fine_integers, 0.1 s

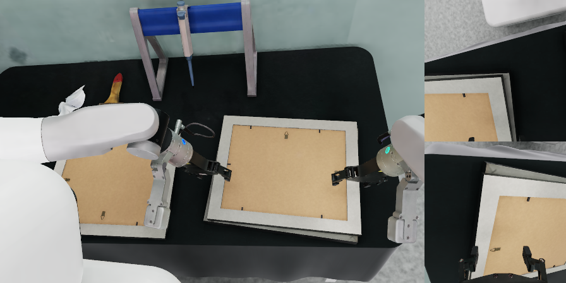R 374 -373 87, 13 33 -94, -12 94 32, 68. L 381 -63 85, 10 -35 -93, 20 93 -32, 68. Camera 11 -208 875, 50 17 -85, 9 -99 -14
37398,-37275,8668,-1426,29491,4935,6796,38148,-6260,8496,2740,29466,-5128,6841

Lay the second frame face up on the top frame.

37302,-37322,8490,-1452,29561,4885,6926,38226,-6279,8437,2760,29468,-5099,6940
